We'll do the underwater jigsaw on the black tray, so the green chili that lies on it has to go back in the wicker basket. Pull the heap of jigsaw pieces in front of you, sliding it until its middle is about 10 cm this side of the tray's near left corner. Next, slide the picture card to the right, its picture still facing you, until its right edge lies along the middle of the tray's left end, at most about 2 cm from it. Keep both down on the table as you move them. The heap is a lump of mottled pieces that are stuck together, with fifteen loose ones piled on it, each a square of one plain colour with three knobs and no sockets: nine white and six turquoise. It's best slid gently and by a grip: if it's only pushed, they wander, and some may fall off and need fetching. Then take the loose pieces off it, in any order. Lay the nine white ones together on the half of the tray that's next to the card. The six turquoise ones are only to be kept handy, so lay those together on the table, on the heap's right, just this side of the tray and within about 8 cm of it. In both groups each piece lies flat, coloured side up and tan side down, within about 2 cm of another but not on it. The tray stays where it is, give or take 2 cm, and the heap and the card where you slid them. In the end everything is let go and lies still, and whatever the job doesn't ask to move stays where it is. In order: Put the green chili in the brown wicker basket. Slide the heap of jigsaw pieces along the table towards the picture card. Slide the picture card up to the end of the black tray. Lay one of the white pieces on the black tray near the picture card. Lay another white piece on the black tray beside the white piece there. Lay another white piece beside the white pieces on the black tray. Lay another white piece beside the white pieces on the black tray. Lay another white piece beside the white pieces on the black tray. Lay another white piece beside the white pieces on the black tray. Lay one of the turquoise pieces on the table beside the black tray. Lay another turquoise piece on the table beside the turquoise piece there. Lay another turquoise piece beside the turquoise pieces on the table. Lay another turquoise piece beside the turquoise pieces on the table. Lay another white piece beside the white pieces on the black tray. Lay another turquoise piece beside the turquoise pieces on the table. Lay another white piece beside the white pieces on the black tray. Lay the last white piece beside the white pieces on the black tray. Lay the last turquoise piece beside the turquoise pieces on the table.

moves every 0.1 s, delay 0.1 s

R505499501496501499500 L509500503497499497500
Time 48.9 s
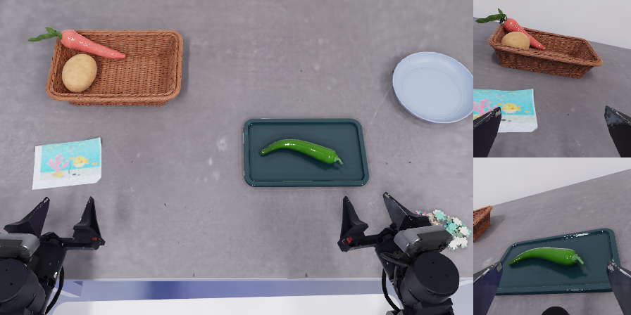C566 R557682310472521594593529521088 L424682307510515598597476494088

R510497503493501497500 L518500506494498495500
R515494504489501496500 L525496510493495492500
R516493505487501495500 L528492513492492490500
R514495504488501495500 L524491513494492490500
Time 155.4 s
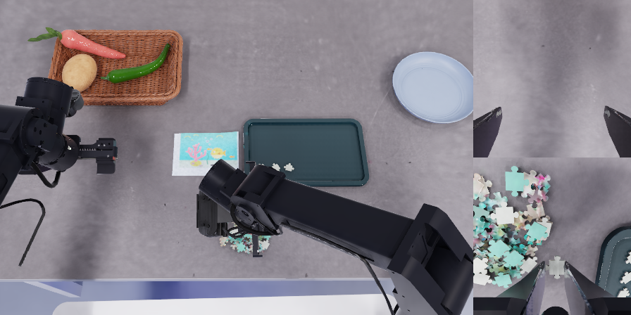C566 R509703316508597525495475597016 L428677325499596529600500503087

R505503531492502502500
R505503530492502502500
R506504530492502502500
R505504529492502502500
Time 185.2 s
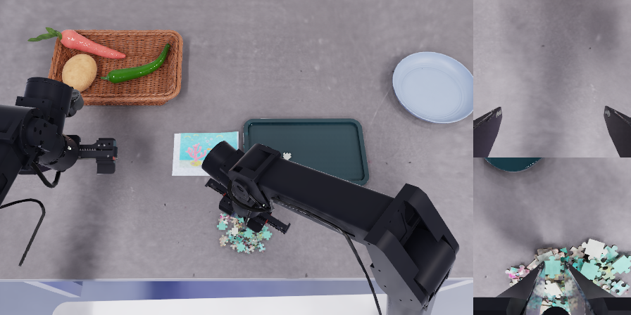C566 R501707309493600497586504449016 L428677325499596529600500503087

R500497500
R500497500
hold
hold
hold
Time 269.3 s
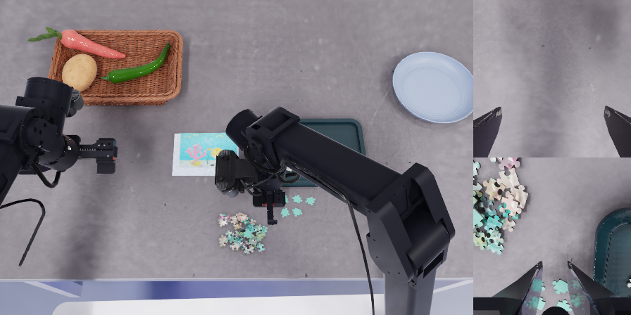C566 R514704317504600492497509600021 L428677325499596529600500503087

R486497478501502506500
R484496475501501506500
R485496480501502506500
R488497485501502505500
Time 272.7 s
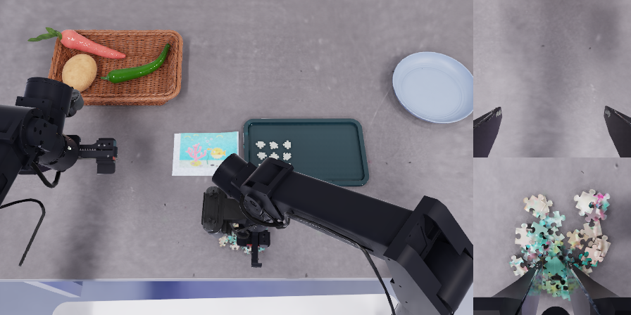C566 R506707302492600495499505600021 L428677325499596529600500503087

R501502500
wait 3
R500500500500500500495
R500500500500500500495
R500500500500500500495
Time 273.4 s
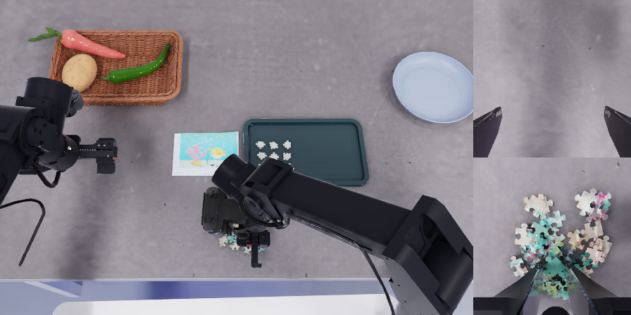C566 R506708302492600494499505600017 L428677325499596529600500503087

R500500500500500500495
hold
hold
R500497500500500500509
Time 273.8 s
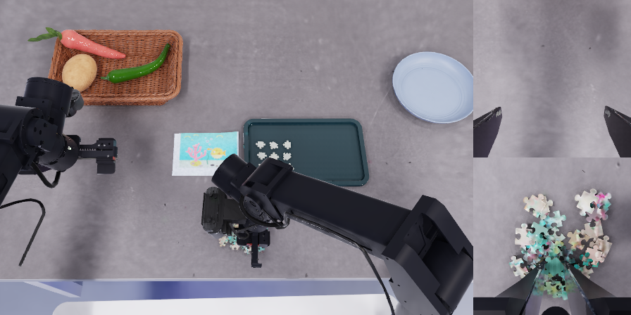C566 R506708302492600494499505600017 L428677325499596529600500503087

R501494500
R501495500
R500496500
R500497500
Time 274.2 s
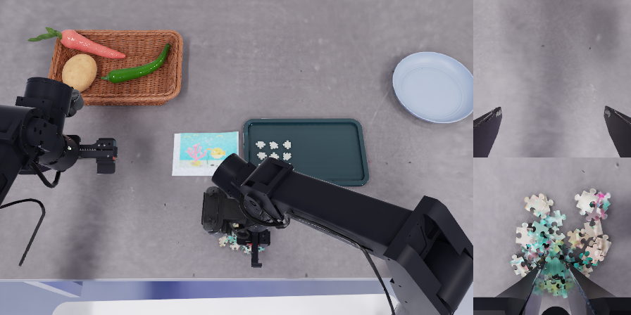C566 R506707302492600494499505600017 L428677325499596529600500503087

R500497500
R500497500
R500497500
R499498500
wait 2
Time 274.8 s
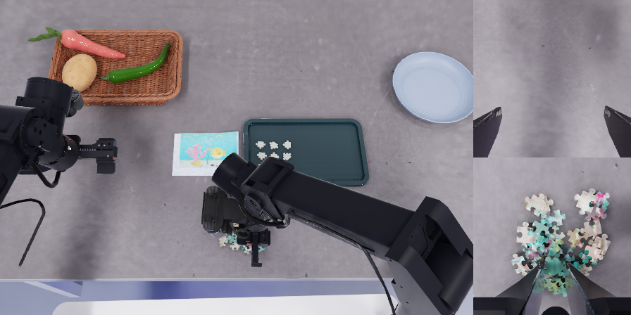C566 R506706302492600495499505600017 L428677325499596529600500503087

hold
R500496501
R501492501
R509492503500503500500
R516494504500506498500
R528498508500512497500
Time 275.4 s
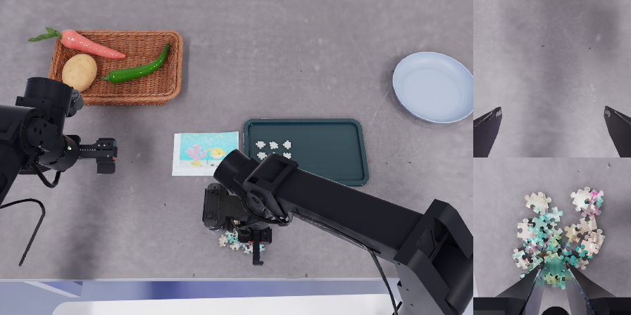C566 R508703303492600495502505600017 L428677325499596529600500503087

R536500510500515495500
R529501509501512496500
R528501509501511496500
R532502510501513495500
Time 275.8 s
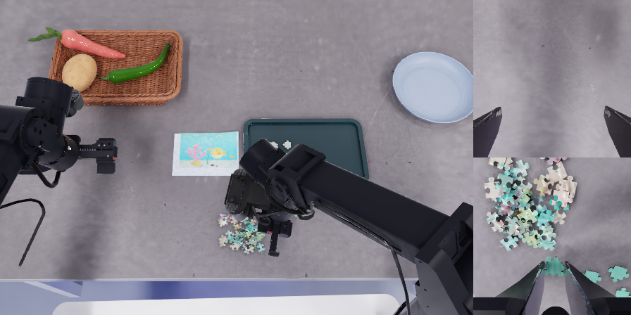C566 R518703306495600496517505598017 L428677325499596529600500503087

R528501509501512496500
R527503508500511496500
R527504508500512496500
R528504508501512495500
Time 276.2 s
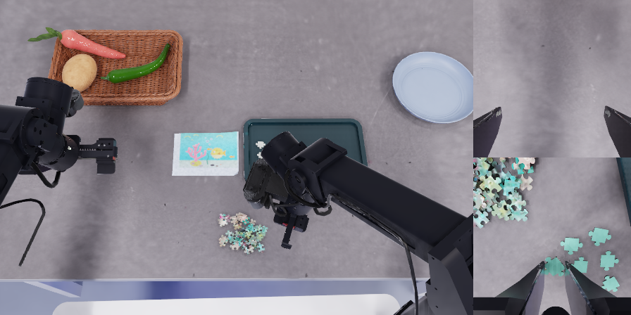C566 R527703310498600497531504595017 L428677325499596529600500503087

R522506506501509496500
R517508505501507497500
R514508505501506498500
R511507505501505498500
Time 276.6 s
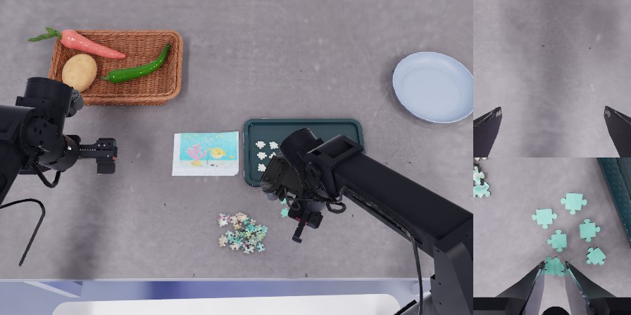C566 R535705312501600497543502590017 L428677325499596529600500503087

R510506504501505498500
R509506503500504498500
R507505502500503498500
R506507502501502498500
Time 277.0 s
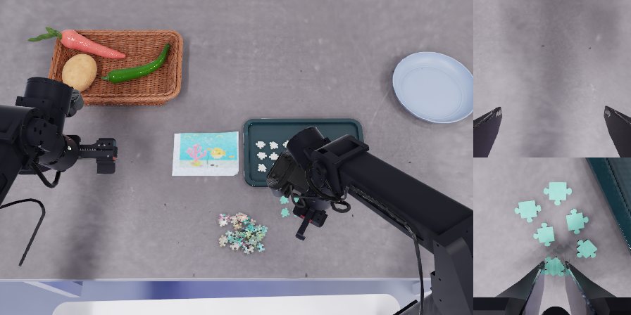C566 R537706313502600497546502589017 L428677325499596529600500503087

R505509502
R505507502501502498500
R503504502500502499514
R503503501500501499505
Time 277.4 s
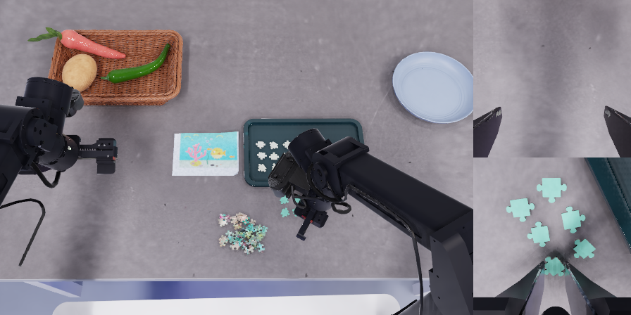C566 R538708313502600498548501588022 L428677325499596529600500503087

R502502501
R502502501
R502502501
R502502501
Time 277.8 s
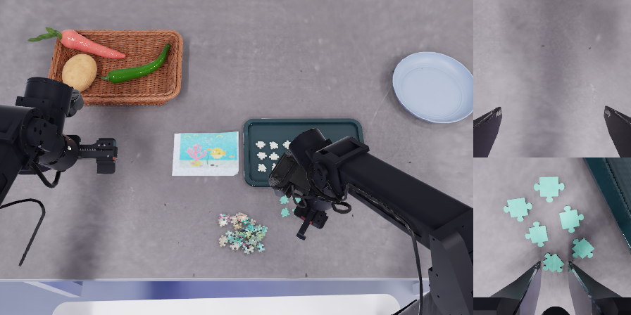C566 R538709313502600498548501587023 L428677325499596529600500503087

hold
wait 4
R500495500
R500490500
R499483501501504500500
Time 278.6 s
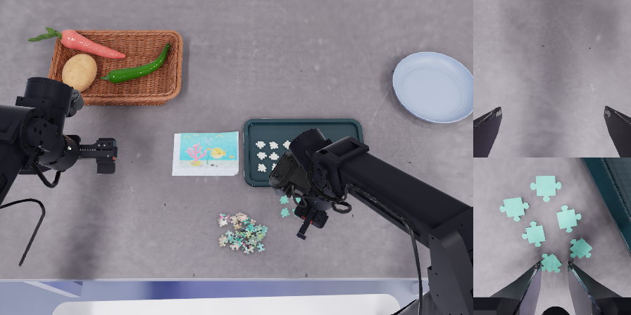C566 R539708313503600498549500587023 L428677325499596529600500503087

R499480501501507500500
R494473505501513500500
R490468510501517501500
R486466514501519501500
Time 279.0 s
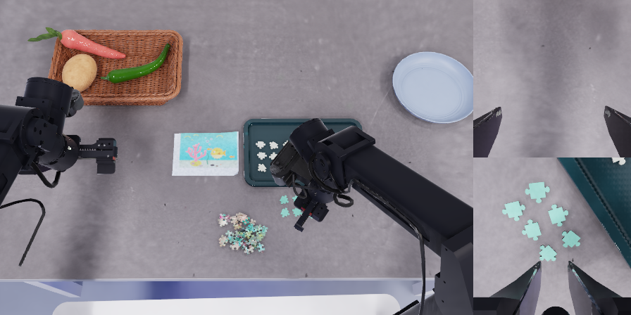C566 R537698316502600500560499580023 L428677325499596529600500503087

R485469515500520501500
R484470515499521501540
R485469515500521501540
R484469515500520501540
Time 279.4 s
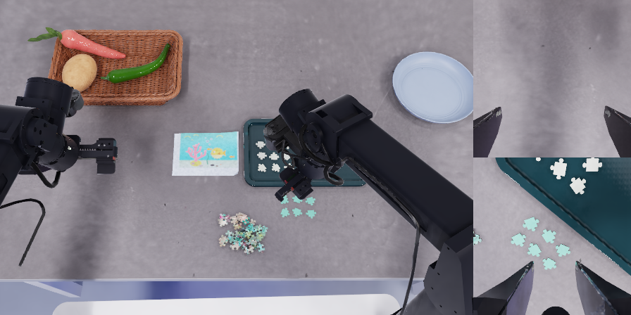C566 R530686324500600502578499562054 L428677325499596529600500503087

R484469515500520500533
R485470515500520500520
R486470515500521500508
R489476511500517500500
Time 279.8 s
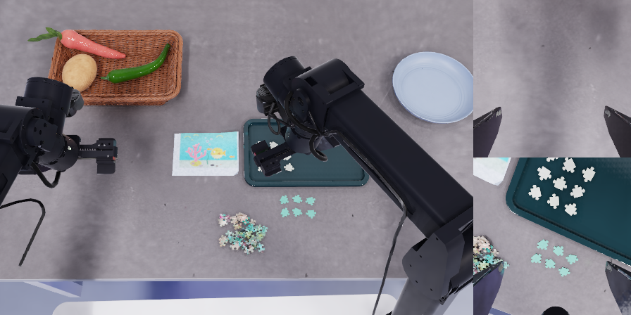C566 R523674331499600503591500541086 L428677325499596529600500503087

R492482508500513499500
R497491503499507499500
R500497500499504499500
hold
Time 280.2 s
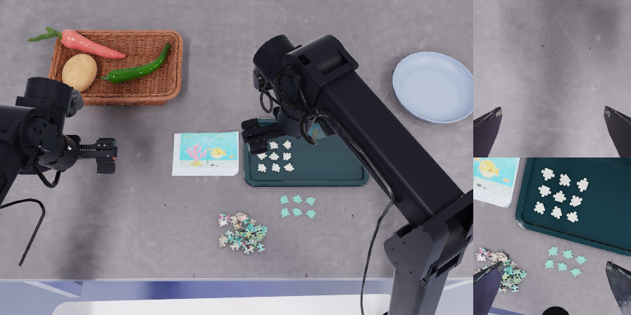C566 R521670332499600503595500531086 L428677325499596529600500503087

hold
hold
hold
hold
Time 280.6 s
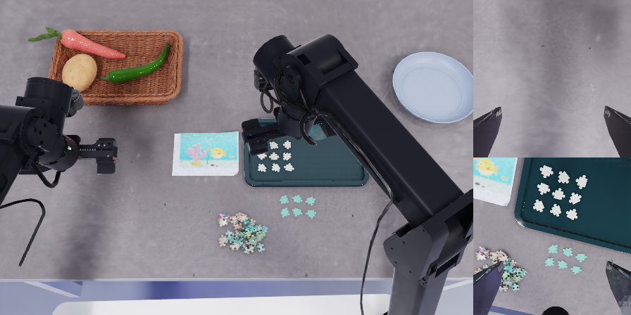C566 R521670332499600503595500530086 L428677325499596529600500503087

hold
hold
hold
hold
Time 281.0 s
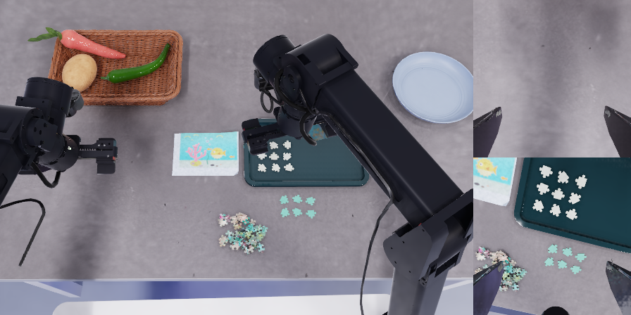C566 R521670332499600503595500530086 L428677325499596529600500503087

hold
hold
hold
hold
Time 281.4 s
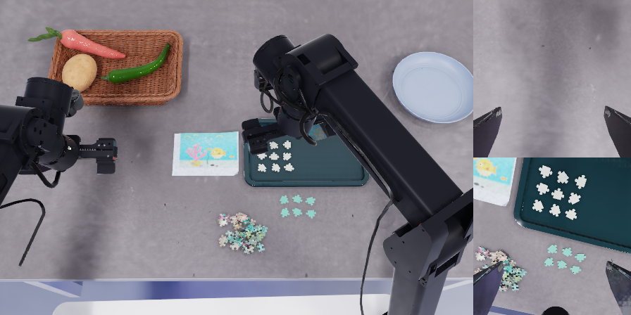C566 R521670332499600503595500530086 L428677325499596529600500503087

hold
hold
hold
hold
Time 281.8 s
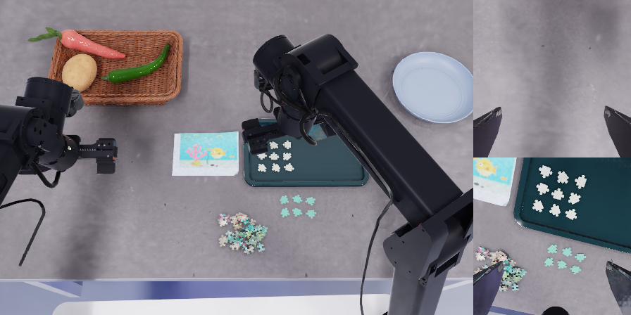C566 R521670332499600503595500530086 L428677325499596529600500503087

done
